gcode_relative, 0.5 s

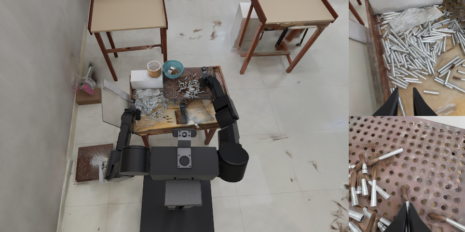R 714 -174 83, 60 23 -77, 35 -94 -1, 4. L 428 290 125, 69 -9 -71, -14 -99 0, 17. Camera -192 47 1263, 46 -1 -89, 0 -100 1

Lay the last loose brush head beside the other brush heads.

T1 G91 G1 X-57.5 Y65.4 Z43.6 A-0.2 B0.0 C8.8 S0.0
T2 G91 G1 X0.0 Y0.0 Z0.0 A0.0 B0.0 C0.0 S17.6
